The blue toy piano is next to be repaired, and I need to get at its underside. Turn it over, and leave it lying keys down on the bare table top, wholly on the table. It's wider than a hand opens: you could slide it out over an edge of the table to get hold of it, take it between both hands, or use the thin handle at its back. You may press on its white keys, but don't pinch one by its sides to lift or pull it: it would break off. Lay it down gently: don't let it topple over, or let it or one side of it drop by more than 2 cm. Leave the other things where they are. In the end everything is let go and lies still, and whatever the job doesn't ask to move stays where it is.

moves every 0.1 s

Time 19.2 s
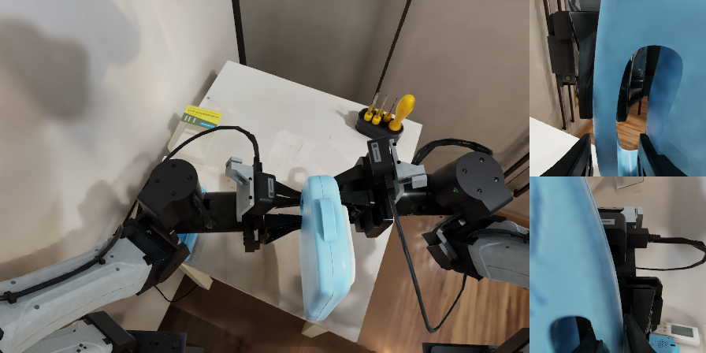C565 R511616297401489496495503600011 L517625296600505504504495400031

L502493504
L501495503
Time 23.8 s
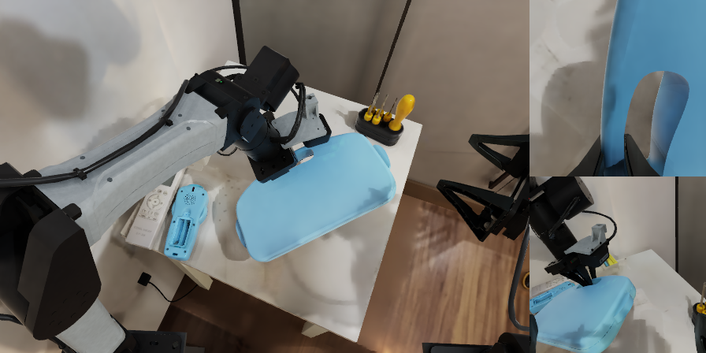C565 R561609307424518563565518574097 L508650327534593512536499407011

R513506500493508494500 L486536500486498529490
R511506500493507495500 L485535497486498528490
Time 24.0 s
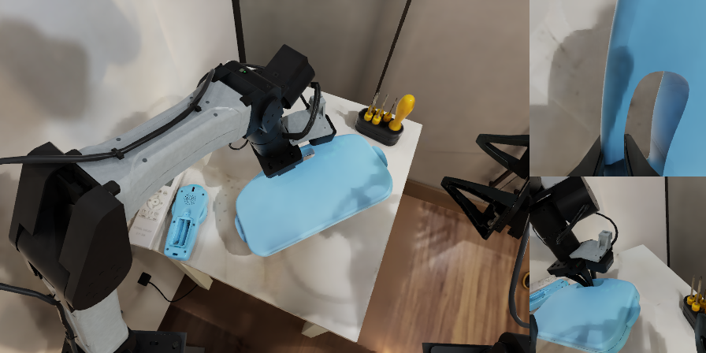C565 R563609307427521565569518570097 L508655330522597511538501408011

R508506499495505496500 L484528492487499523490
R505505499496503497500 L484524487487500519490
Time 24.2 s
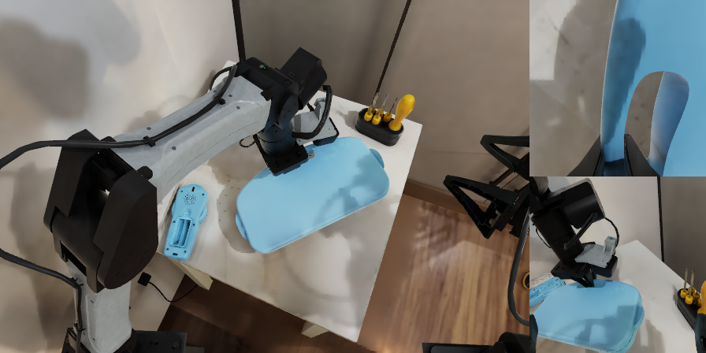C565 R564610307429523567571518568097 L507658332514599509540503408011

R504504498497502497500 L484520484488501517490
R504501498498502498500 L486519485488501515490
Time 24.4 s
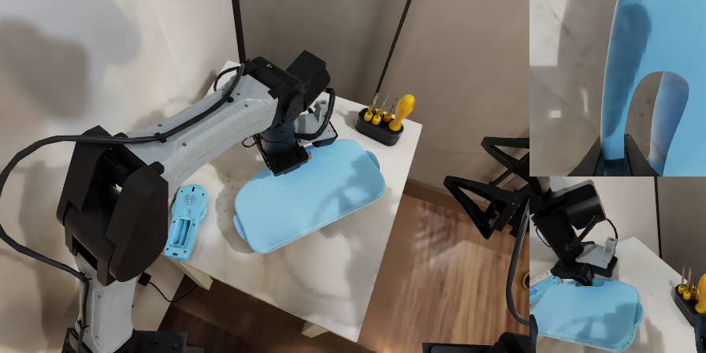C565 R565611307431525568572519567097 L506661333507599508542504409011

R503500498 L488518484488502513490
R502500498 L488518483488502512490
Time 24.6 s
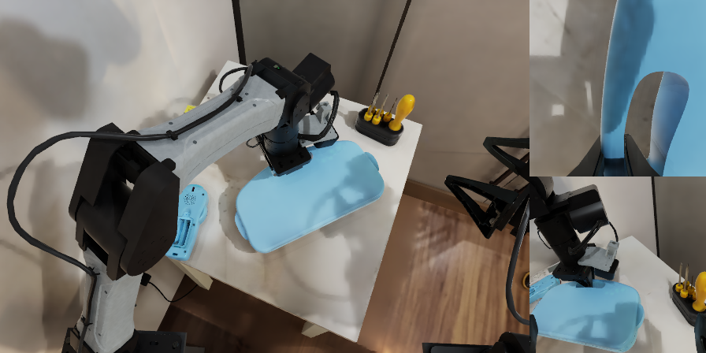C565 R565611308432526568573519566097 L506663333504600508543505410011

R501500498 L488516483489502510490
R501500498499500498500 L489515482489503509490
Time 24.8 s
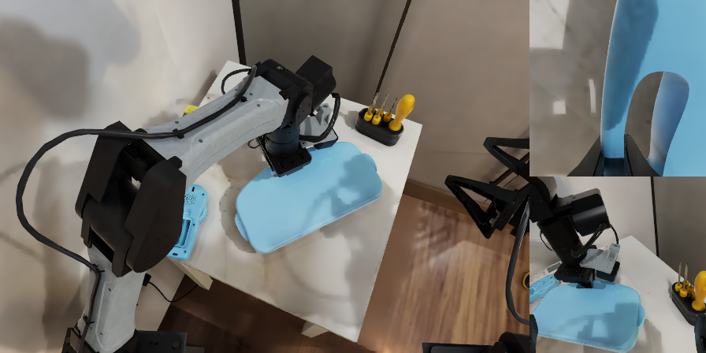C565 R566611308432526569573519566097 L506665334501600507543506410011

R501499498 L489515482489503509490
R500499498 L490515482489503508490
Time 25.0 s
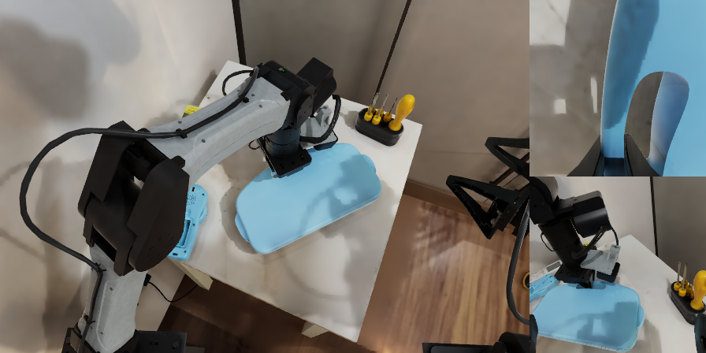C565 R566610307432527569573518565097 L506666334500600507544506410011

L490513482489504508490
L490509482489504507490
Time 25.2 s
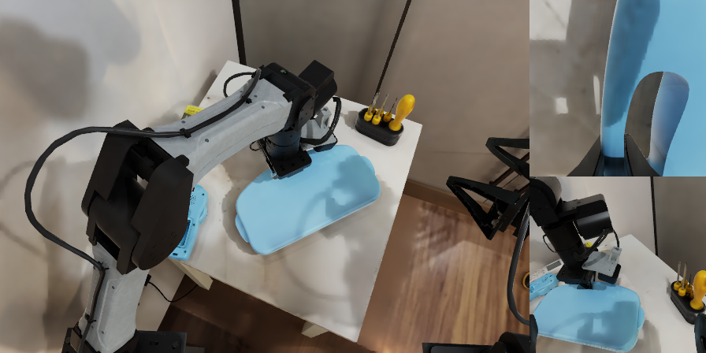C565 R566610307432527568573518566097 L506667333499600506544506410011

L490507483490504506490
L490506482490504506490
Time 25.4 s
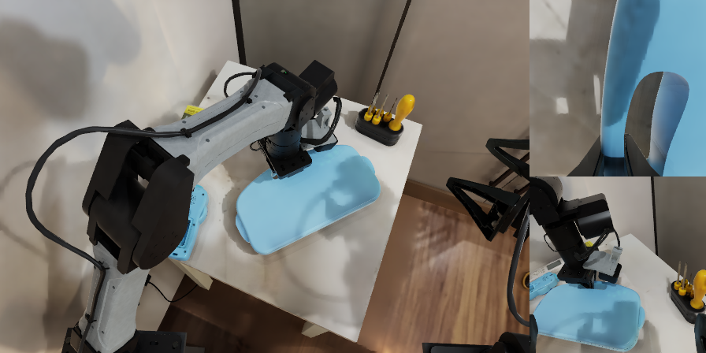C565 R566610307432527568573517566097 L506667334499600506544506410011

L490507482490504506490
L490506482490504506490
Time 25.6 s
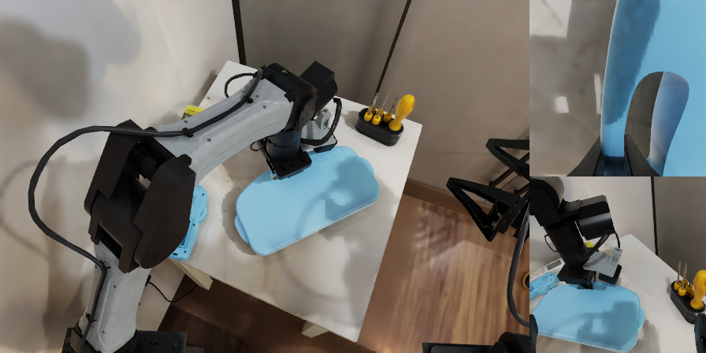C565 R566610307432527568573517566097 L505668333498600505544505410011

L491505484491504505490
L492502485492503504490
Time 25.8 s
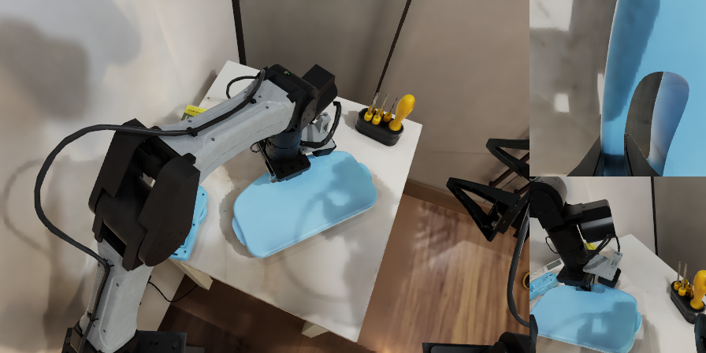C565 R566610307432527568573517566097 L504669332495600502542504409011

L494500488494502502490
L497499492496501501490
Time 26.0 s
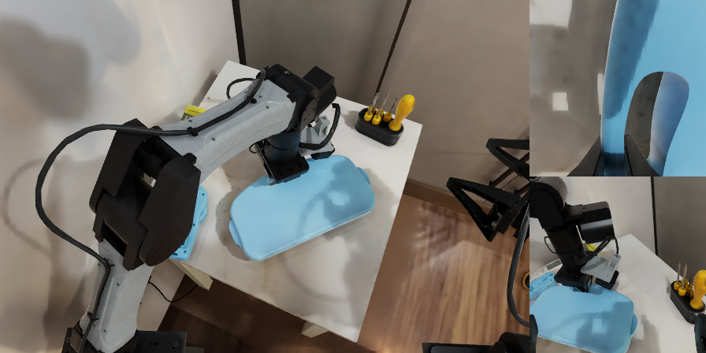C565 R566610307432527569573517566097 L504669330494600500541502409011

L498499495
L499499498
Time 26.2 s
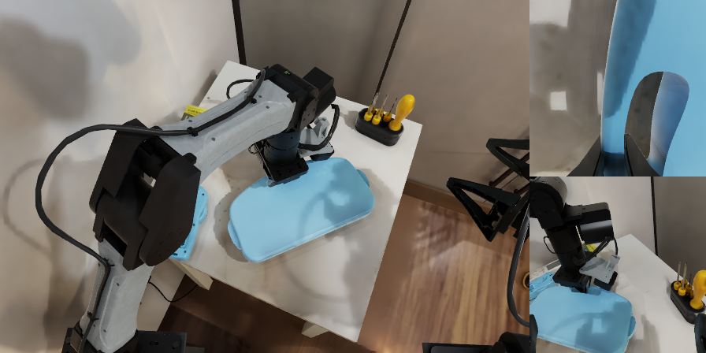C565 R566610307432527569573517566097 L503669329494600498541500409011

hold
hold
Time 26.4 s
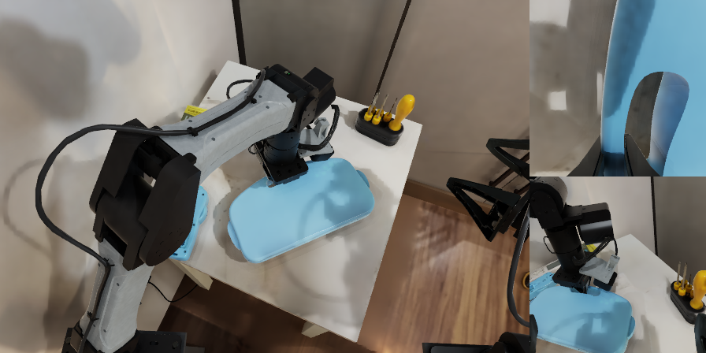C565 R566610307432527569573517566097 L503669329494600497541500409011

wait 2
L500503501
L500506501
L500506501
L500509500
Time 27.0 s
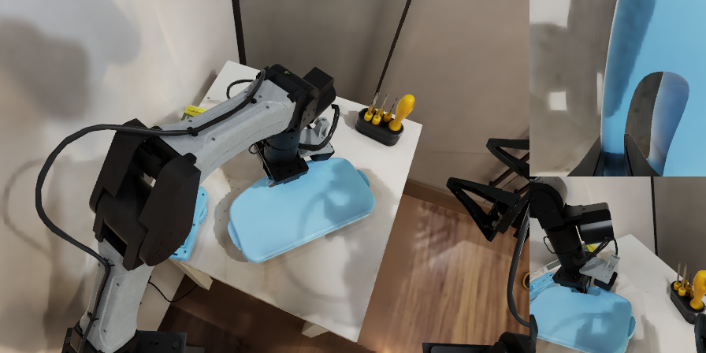C565 R566610307432527569573517566097 L504669329494600498541500409011

L500512500
L499512499
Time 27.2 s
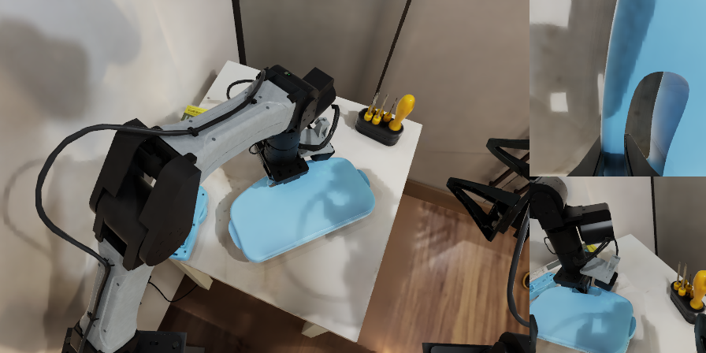C565 R566610307432527569573517566097 L504669329495600498541500409011

L499514499
L499516499
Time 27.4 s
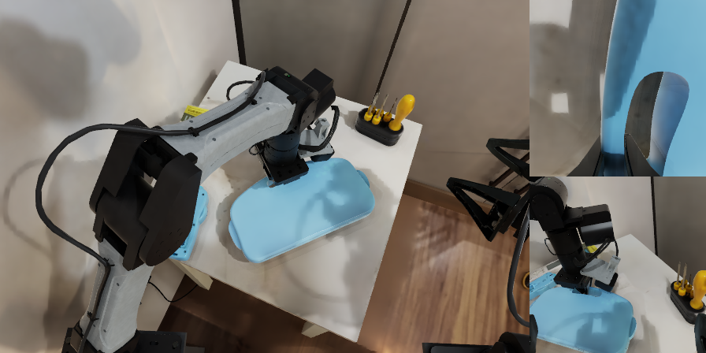C565 R566610307432527569573517566097 L504670329495600498541501409011

L499515499
L498516498
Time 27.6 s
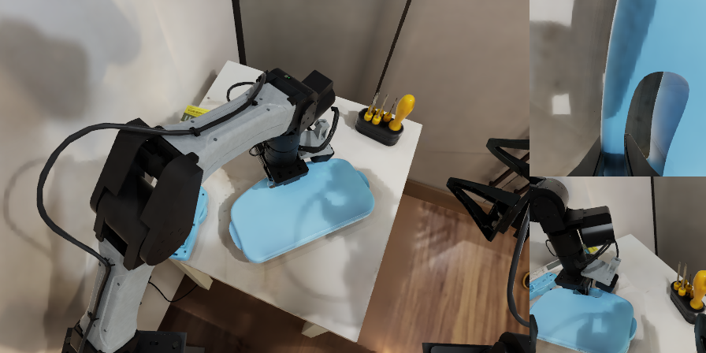C565 R566610307432527569573517566097 L504671330495600498541501409011

L498517498
L498516498
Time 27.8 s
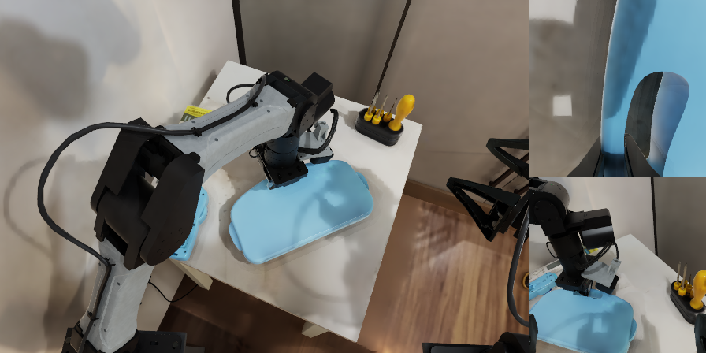C565 R566610307432527569573517566097 L504672329495600498541500409011

L499516499
L499517499
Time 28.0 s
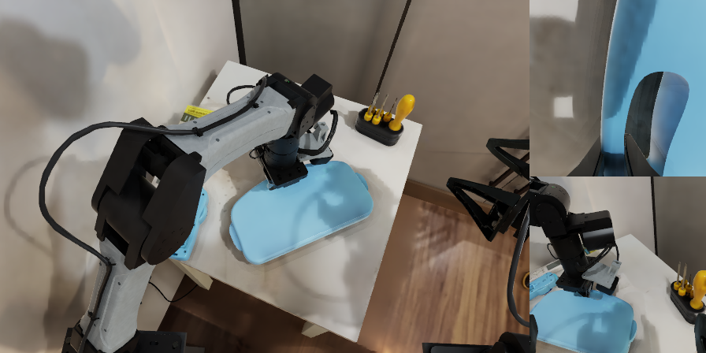C565 R566610307432527569573517566097 L504673329495600498541501409011

L499515499
L498516498
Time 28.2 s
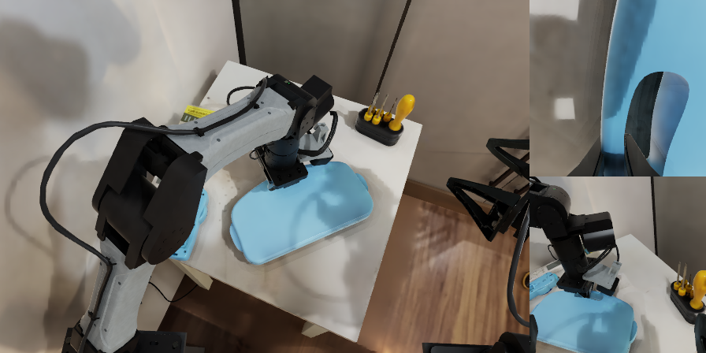C565 R566610307432527569573517566097 L504674329495600498541500409011

L498518499
L498519499
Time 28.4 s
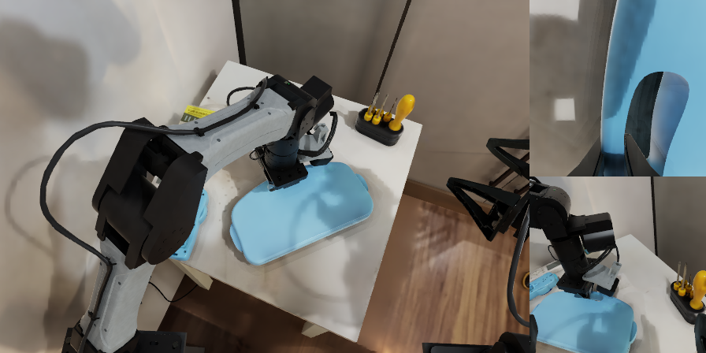C565 R566610307432527569573517566097 L504674329495600498541500409011

L498520499
L497523499
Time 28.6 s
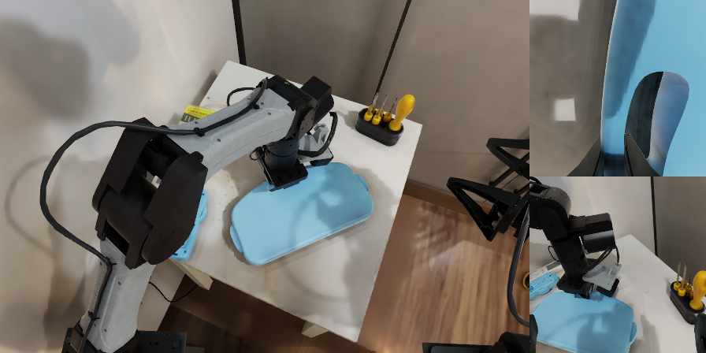C565 R566610307432527569573517566097 L504674329496600498540500409011

L497523499
L497525499
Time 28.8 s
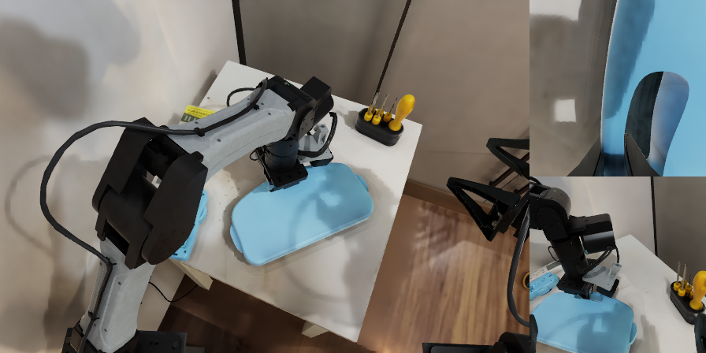C565 R566610307432527569573517566097 L504674329496600498540500408011

L500500500500500500490
hold
hold
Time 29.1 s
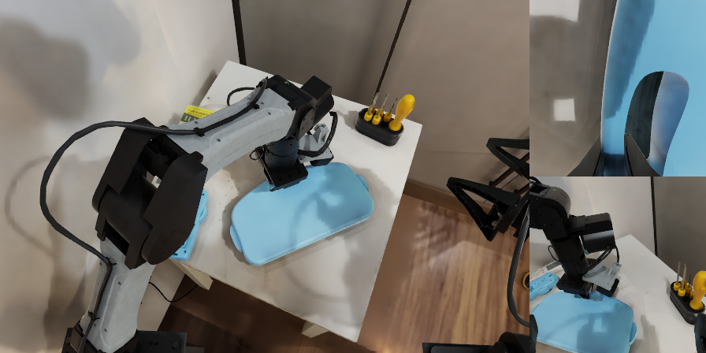C565 R566610307432527569573517566097 L504674329496600498540500408011

L501502501
L501503501
L501503501501500499519
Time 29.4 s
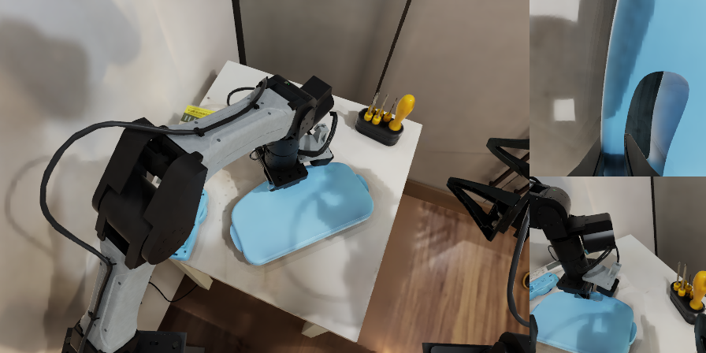C565 R566610307432527569573517566097 L504674329496600498540500408011

L501502501501500500519
L500503501501500500516
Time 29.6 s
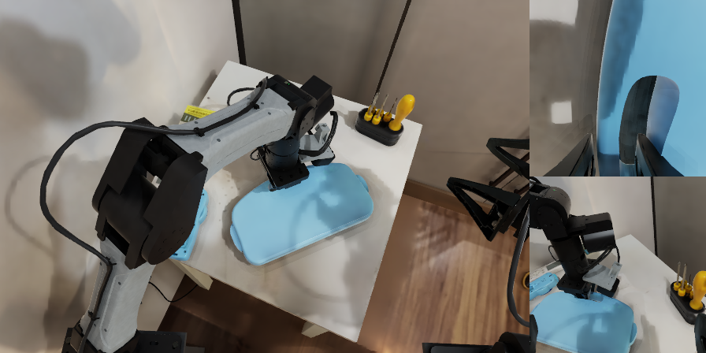C565 R566610307432527569573517566097 L505674329498600497540498409028

L497502502
L496502502
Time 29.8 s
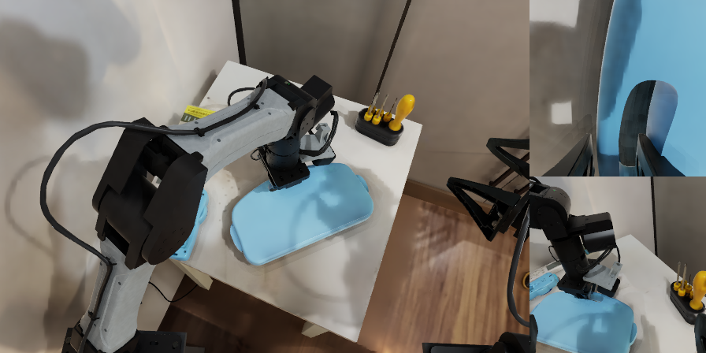C565 R566610307432527569573517566097 L506674329498600497540498408029

L496502501
L495498501
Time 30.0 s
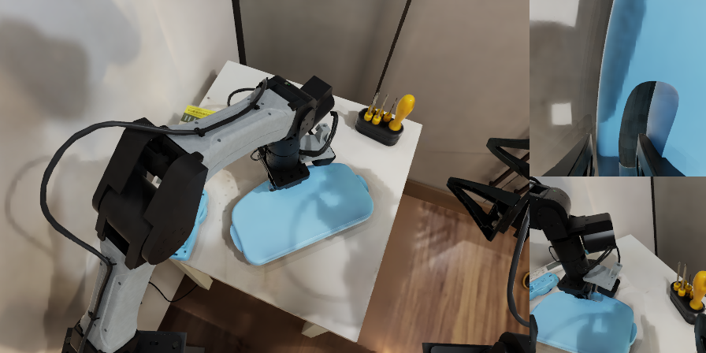C565 R566610307432527569573517566097 L505674329498600497540498408029

L497492501
L497483501
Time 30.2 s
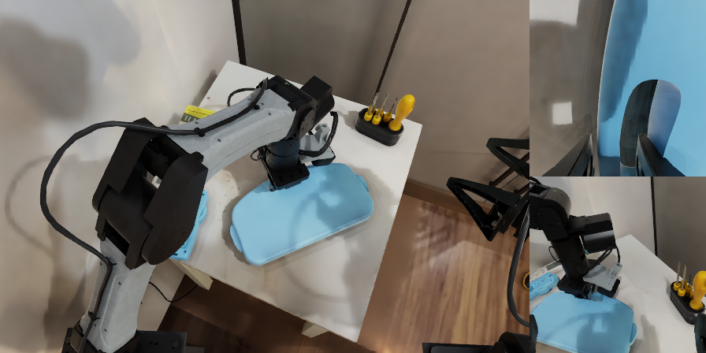C565 R566610307432527569573517566097 L505674329497600497540498408029

L498474501
L500464503
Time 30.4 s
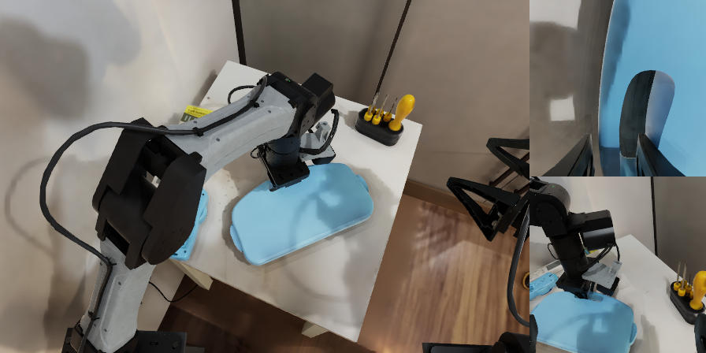C565 R566610307432527569573517566097 L505671329497600497540498408029

L500459502
L498456500500500501540
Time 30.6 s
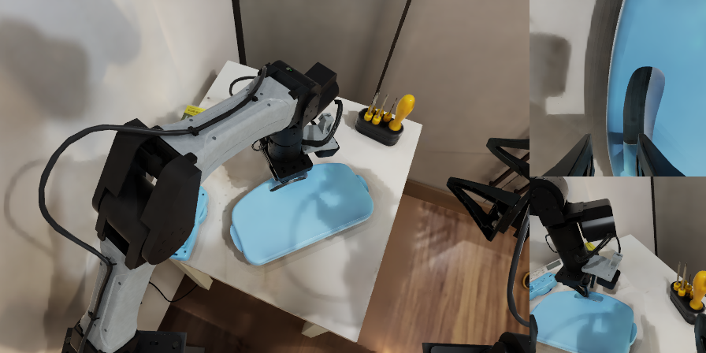C565 R566610307432527569573517566097 L506666330498600498540499408038

L496456498500500502540
L495461497499500502540
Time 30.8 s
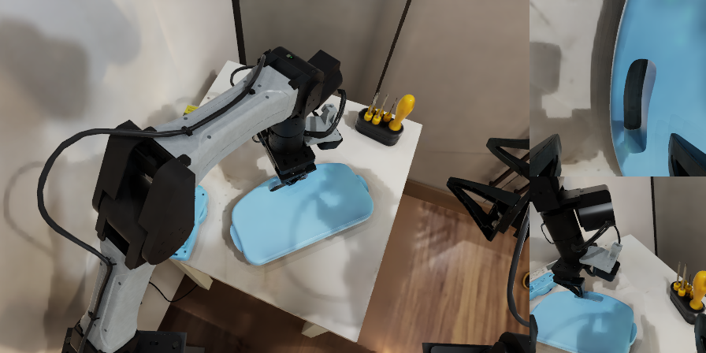C565 R566610307432527569573517566097 L507662331498600499540499408068

L494467495499500502530
L493478494499500502520
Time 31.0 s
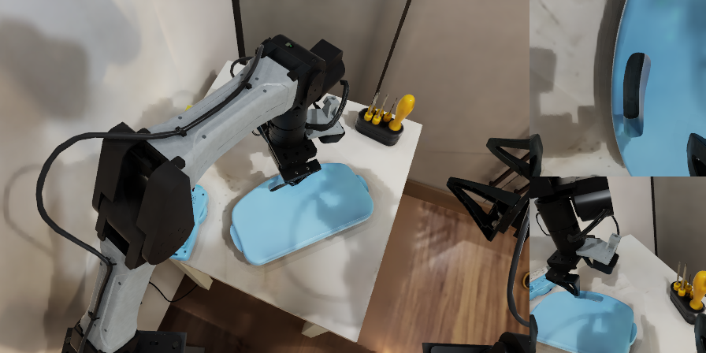C565 R566610307432527569573517566097 L507657331499600499540500408092

L494487495499500502506
L495491497
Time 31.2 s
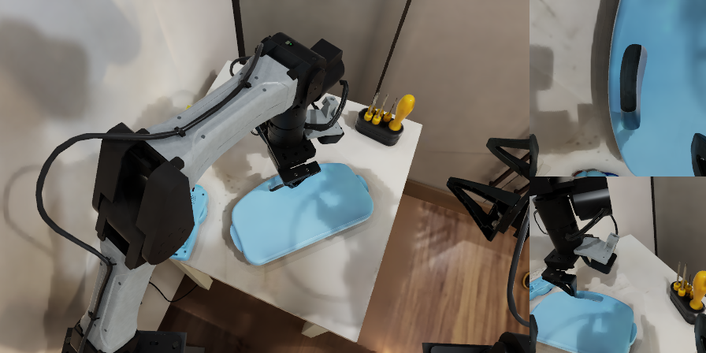C565 R566610307432527569573517566097 L506656330497600497540499408097

L497491499
L498491500
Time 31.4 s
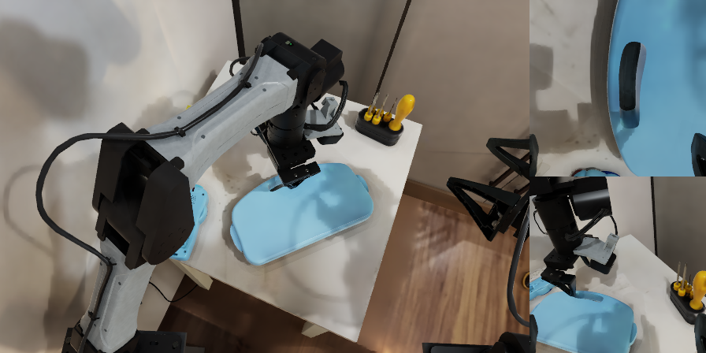C565 R566610307432527569573517566097 L506656330497600497540498408097

L498491500
L499491500
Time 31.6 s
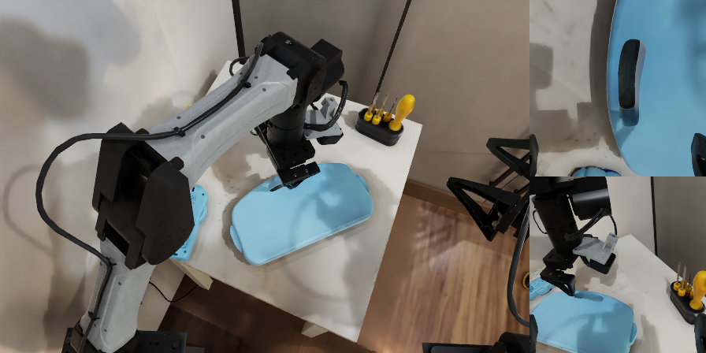C565 R566610307432527569573517566097 L506655330497600497540498408097

L499492501
L500494501
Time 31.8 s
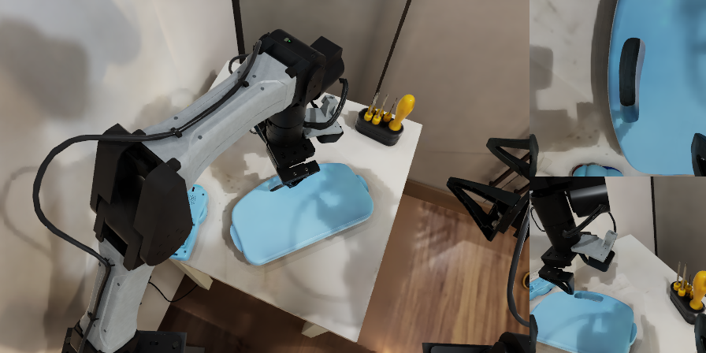C565 R566610307432527569573517566097 L505654330497600498540499408097

L500498501
hold
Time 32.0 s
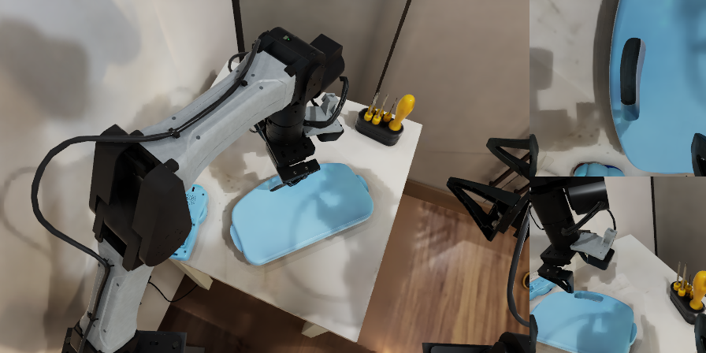C565 R566610307432527569573517566097 L505653330497600498540500408097

hold
hold
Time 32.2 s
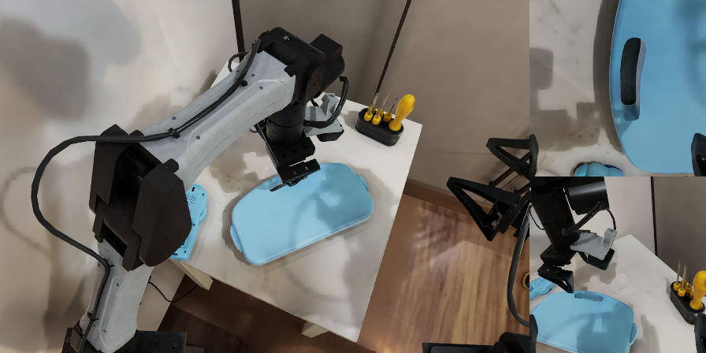C565 R566610307432527569573517566097 L505653330497600498540500408097

hold
hold
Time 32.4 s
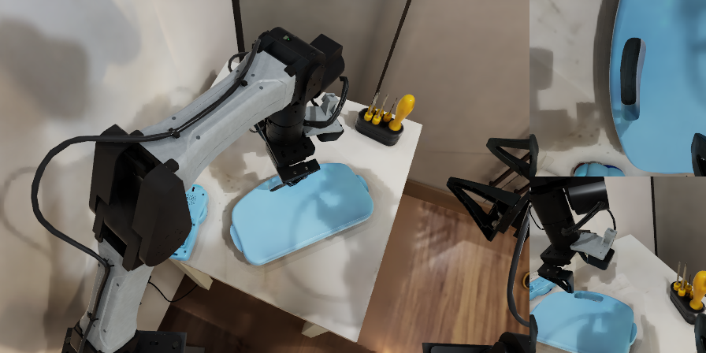C565 R566610307432527569573517566097 L505653330497600498540500408097

hold
hold
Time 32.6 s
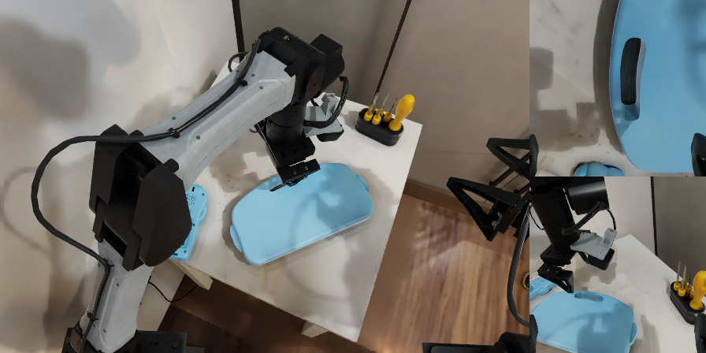C565 R566610307432527569573517566097 L505653330497600498540500408097

hold
hold
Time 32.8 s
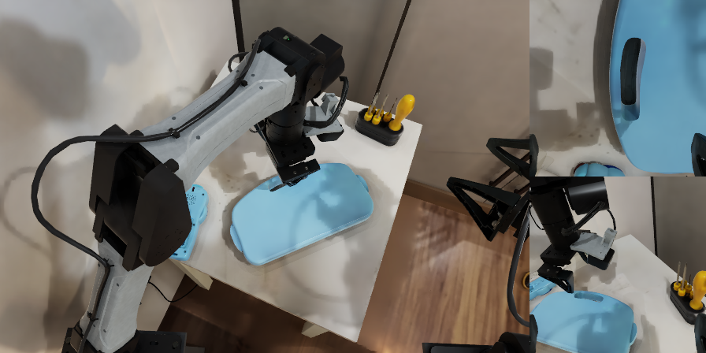C565 R566610307432527569573517566097 L505653330497600498540500408097

hold
hold
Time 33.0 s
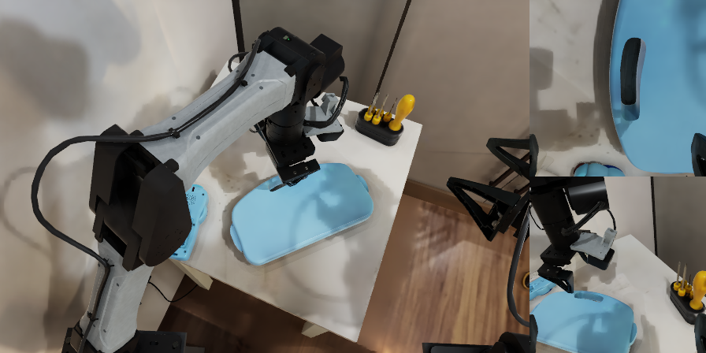C565 R566610307432527569573517566097 L505653330497600498540500408097

hold
hold
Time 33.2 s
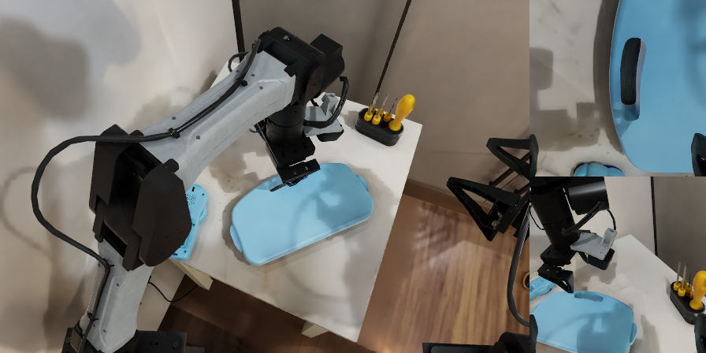C565 R566610307432527569573517566097 L505653330497600498540500408097

done
